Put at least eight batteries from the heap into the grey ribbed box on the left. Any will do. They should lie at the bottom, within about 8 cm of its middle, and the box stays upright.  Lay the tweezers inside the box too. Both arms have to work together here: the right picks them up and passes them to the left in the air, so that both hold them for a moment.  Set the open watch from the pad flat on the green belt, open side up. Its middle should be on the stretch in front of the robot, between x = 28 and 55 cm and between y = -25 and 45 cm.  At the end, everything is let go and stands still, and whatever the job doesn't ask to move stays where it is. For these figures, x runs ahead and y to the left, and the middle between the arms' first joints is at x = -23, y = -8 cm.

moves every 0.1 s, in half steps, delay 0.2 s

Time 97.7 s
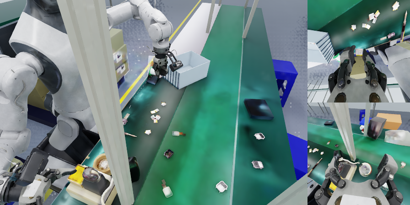C542 R446628297596527502501503400121e356649358 L511640460500600499429500429020e480569533

L539490563500476500490e474486526
L541492565500476498490
L541496565500476498490
L539498565502478500490
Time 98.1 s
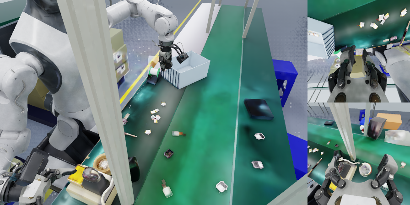C542 R446628297596527502501503400121e356649358 L518637473500600499442499419020e475568538

L539500563502478500490
L539502563500478500490
L537506566500480500490
L537508568500478500490
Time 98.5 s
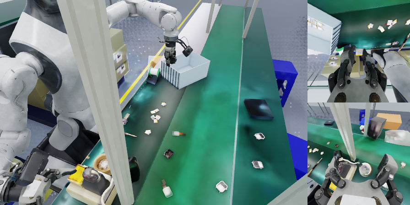C542 R446628297596527502501503400121e356649358 L526637485501600499454500411020e471569542

L537510566500478500490
L537514566500478500490e492494505
L537518566502478500490e496494502
L537516566502478498490
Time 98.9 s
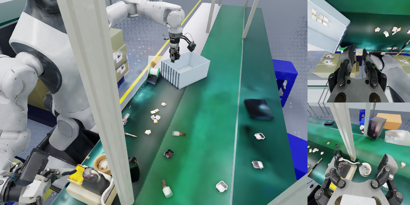C542 R446628297596527502501503400121e356649358 L534638499501600499469499405020e469570544

L536520562500478498490
L533528564500478500490
L533534564502478500490
L532536562502478498490
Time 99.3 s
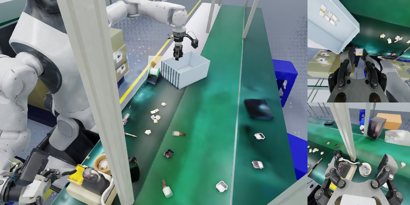C542 R446628297596527502501503400121e356649358 L541641511503600499484499401020e469570545

L530542558502478498490
L528546556502478498490
L526552552502480498490
L524554550502480498490
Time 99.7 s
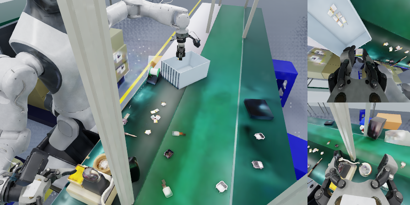C542 R446628297596527502501503400121e356649358 L548648522506600500499500400020e470572544

L519560547502480498490
L517562543504482496490
L513568539504482496490
L512570535502482496490
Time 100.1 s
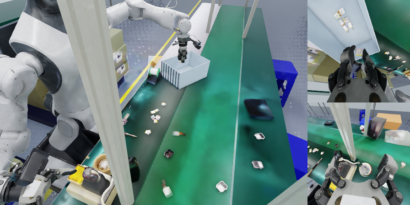C542 R446628297596527502501503400121e356649358 L553659530510600501512500401020e473574542

L508574532504484498490
L506574528504486496490
L503576520504488496490
L501576520504488496490
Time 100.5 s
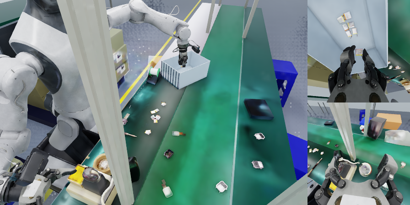C542 R446628297596527502501503400121e356649358 L556670534513599502522499402020e475577540

L499548510502494498490
L497540508502494500490
L502542506502494496490
L498546506502494498490
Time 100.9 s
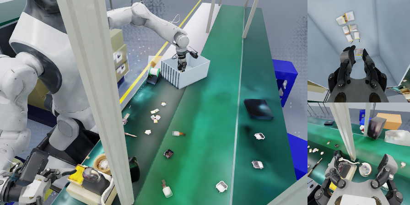C542 R446628297596527502501503400121e356649358 L557683537516599504529499404020e477582537

L496532506
L500524504502498498490
L500522502
L498524502502498500490
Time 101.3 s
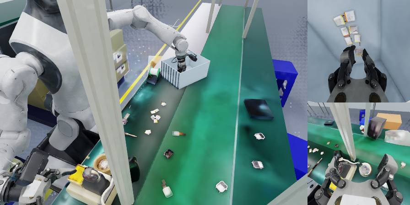C542 R446628297596527502501503400121e356649358 L557689537518598505532499405020e479585535

L500520502502496498490
L500518502e498516500
L496518502
L496518502
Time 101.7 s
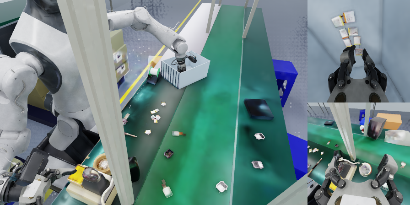C542 R446628297596527502501503400121e356649358 L557692537519598506533500406020e479587534

L498514504502498500490
L500508500500498500514
L498504502500498500512
L498504504500500500510
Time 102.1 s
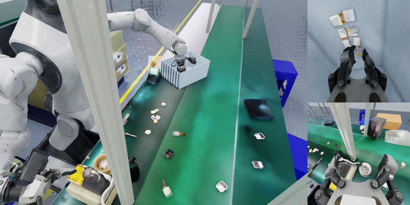C542 R446628297596527502501503400121e356649358 L557695537519598506534500406020e479589534

L498504502
L498502504
hold
hold
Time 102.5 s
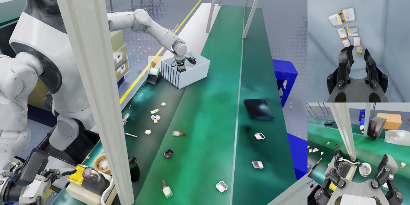C542 R446628297596527502501503400121e356649358 L557695538519598506534499406030e478587535

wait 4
L500460498500508504500
L500418498501518508500
L501386488497526508500
L495380480497530510500
L490386469499534508500
L487394461499538508500
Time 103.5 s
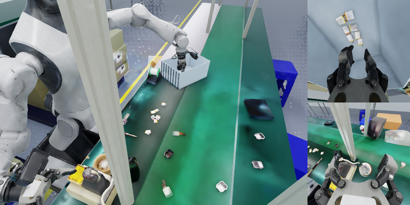C542 R446628297596527502501503400121e356649358 L555677537512599504518502402030e476581538

L479410453499540508500
L477420452498538506500e477488520
L472432446498540504500e479494517
L472440442498540502500
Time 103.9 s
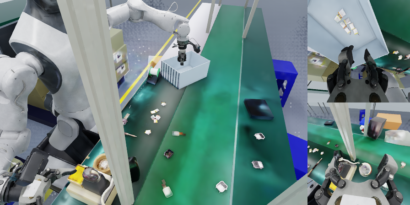C542 R446628297596527502501503400121e356649358 L550658529506600502490502401030e472575542

L470452442498540504500
L470456442498538502500
L468462442500538502500
L468466440500540502500
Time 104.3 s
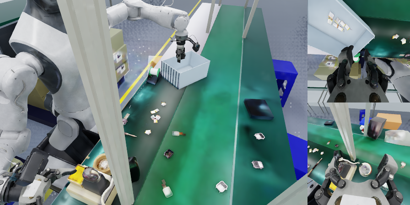C542 R446628297596527502501503400121e356649358 L545650520503600500466501406030e469574544

L468470438500540502500
L466474440500540500500
L464478440500540500500
L462482439500540500500
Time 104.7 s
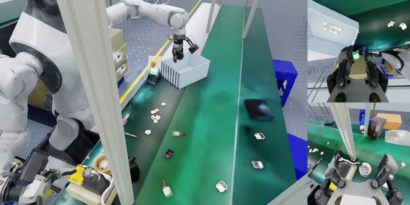C542 R446628297596527502501503400121e356649358 L537643507501600499439500421030e468573545

L464486438500540500500
L466486440500540500500
L466490444502536500500
L466492444500536500500
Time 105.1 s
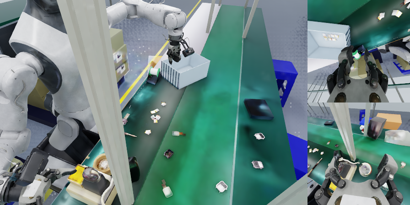C542 R446628297596527502501503400121e356649358 L530641496500600499420500441030e469572545

L464494442500538500500
L464496438500540500500e513480485
L464500438500542500500e517478483
L464504444502542500500
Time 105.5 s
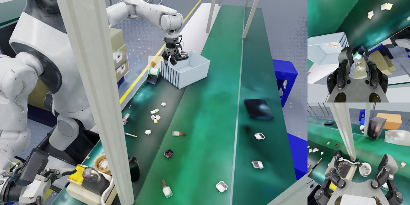C542 R446628297596527502501503400121e356649358 L523640484500600499407500463030e471571543

L464510446502540500500
L464514446500540500500
L464520450500542500500
L467522452502542500500
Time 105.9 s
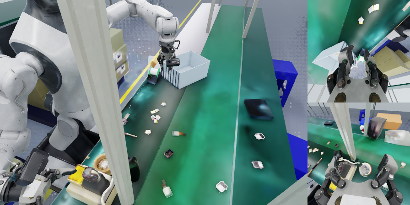C542 R446628297596527502501503400121e356649358 L517641473500600499400500491030e474568539

L467528454502540500500e524480468
L467530456502540502500e524480466
L471534462502542500500
L473536460502542500500
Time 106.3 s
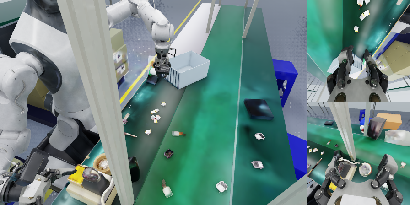C542 R446628297596527502501503400121e356649358 L512646464500600499401500516030e478567534

L469546464502540502500
L472548466502540502500
L474554470502540502500
L476556470500540502500
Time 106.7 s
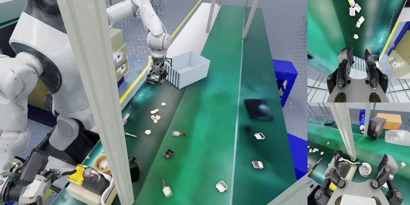C542 R446628297596527502501503400121e356649358 L507655456500600500412500547030e483567527

L478562475500540502500
L480564477502538500500
L481568481502538500500
L483570483500536502500
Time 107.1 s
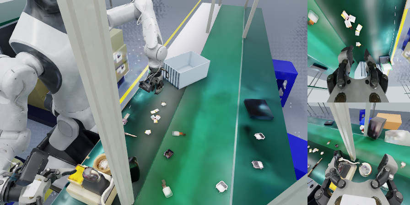C542 R446628297596527502501503400121e356649358 L503666450501600500429501570030e488572522

L487572489500534502500e516526469
L489570491502532502500e516518465
L492544501504520502500
L494538500502514502500
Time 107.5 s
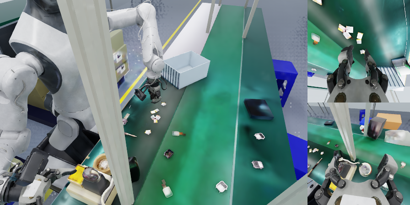C542 R446628297596527502501503400121e356649358 L501678447501600499446501584030e490578517

L496540498500518500500
L494542498502518500500e512494467
L494528500502510500500e512478465
L504520504502510498500
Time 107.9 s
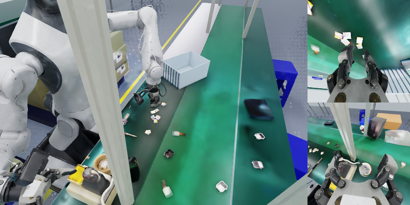C542 R446628297596527502501503400121e356649358 L500687446500600499458500591030e492581513

L504520504502510500500
L500520502502508500500e508486473
L496518502502506500500e508478469
L504514504502506498500
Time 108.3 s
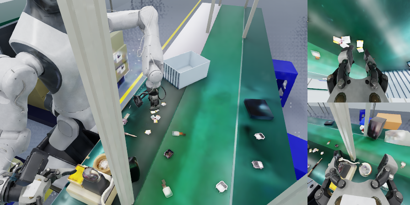C542 R446628297596527502501503400121e356649358 L500691446500600500464500593030e493579508

L504514504500506500500
L502516502500506500500e504486476
L498512504e506480472
L502502504
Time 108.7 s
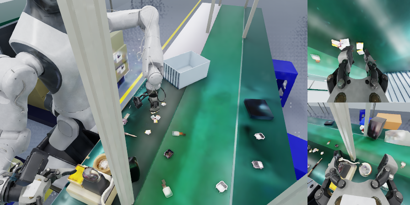C542 R446628297596527502501503400121e356649358 L500695446499600499468501595030e494577504

L504500502
hold
hold
hold
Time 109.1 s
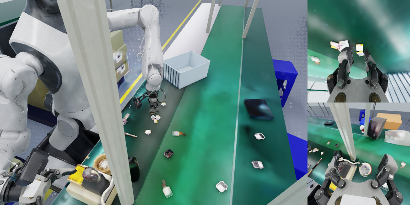C542 R446628297596527502501503400121e356649358 L500696446500600500469500595030e495576501

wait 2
L500516502
L500532502
L496530504
L496514504502502502469
L498504500500502500469e501492488
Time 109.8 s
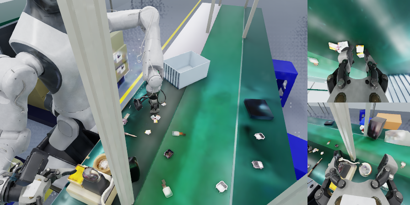C542 R446628297596527502501503400121e356649358 L500699446500600500469500595030e495577499

L498502502500500500481e501492490
L500500502500500500481
L500500502500500500481
L500482502
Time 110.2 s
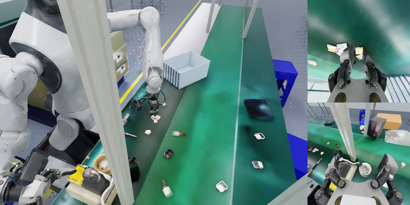C542 R446628297596527502501503400121e356649358 L500700446500600500469500595020e495576498

L500464504
L504456502
L506460502
L504476500e498472494
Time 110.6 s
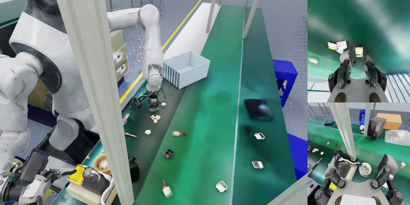C542 R446628297596527502501503400121e356649358 L500695448500600500469500595020e495573500

L502490498e499480488
hold
hold
hold
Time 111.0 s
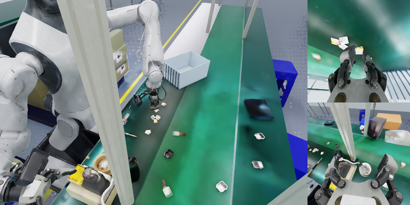C542 R446628297596527502501503400121e356649358 L501692448500600500469500595020e495570500

hold
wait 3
L509484515500486500490
L518468533500472500490
L529458546500464500490
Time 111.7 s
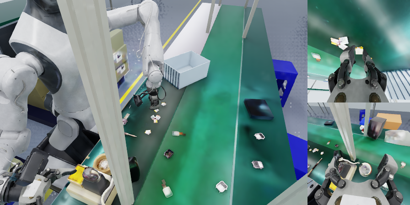C542 R446628297596527502501503400121e356649358 L501691448500600500467500595020e494569501

L530456550500462500490
L530458550500460498490e479464544
L530458550500460498490e477464538
L530458550502460498490
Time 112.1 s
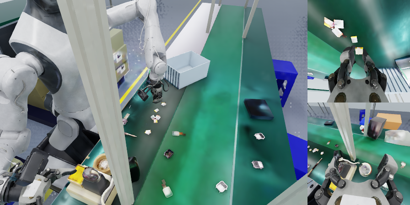C542 R446628297596527502501503400121e356649358 L506683458499600499442500581020e490564512

L530460550500460500490
L527462548500460500490
L530464550500460498490
L531466548500460498490
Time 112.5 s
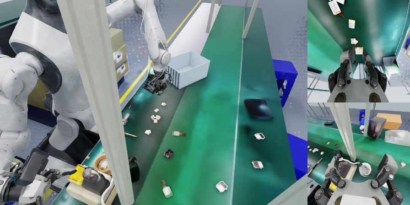C542 R446628297596527502501503400121e356649358 L511675467499600500421499561020e485558520

L531468548500460500490
L534468550500460498490
L532468550500460498490
L530470550500458498490
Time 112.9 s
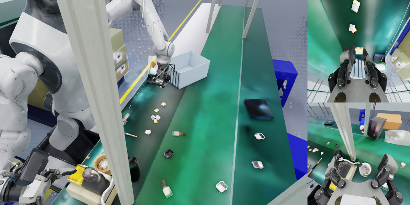C542 R446628297596527502501503400121e356649358 L515669476499600500408499540020e481556526

L532472550500458498490
L532474550500460500490
L532476550500460498490
L532478550500460498490
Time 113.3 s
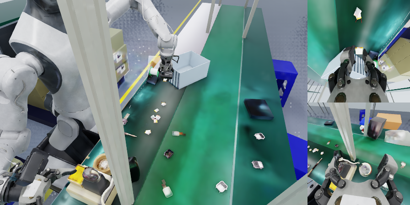C542 R446628297596527502501503400121e356649358 L520664485499600499401499512020e476555532

L530480550500460500490
L532480550500458498490
L530482550500458498490
L528484550500460500490
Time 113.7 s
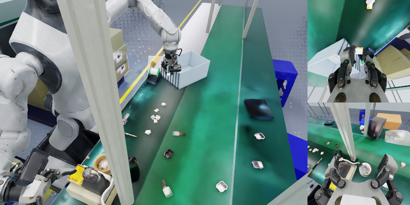C542 R446628297596527502501503400121e356649358 L527659496500600499402500480020e472555537

L528486550500460500490
L528490550500460500490e489518517
L528492550500460500490e491520517
L527494546500460498490
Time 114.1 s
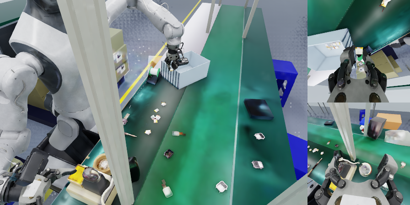C542 R446628297596527502501503400121e356649358 L531656506500600499412500453020e470557539

L525494546500460498490
L523498543500462500490
L521500541500466500490
L519504543500466500490
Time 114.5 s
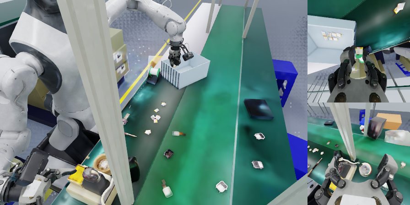C542 R446628297596527502501503400121e356649358 L537655514501600499429500430020e469559541

L521504545500462500490
L521508547502460500490
L523508544502460500490
L523512543500460500490e506520502
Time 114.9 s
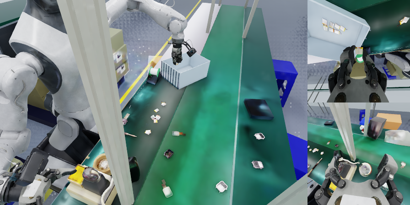C542 R446628297596527502501503400121e356649358 L540655521502600499446500416020e470560541

L521516543500460498490e506524502
L519522541500460498490
L519524541500462496490
L521528539500462496490
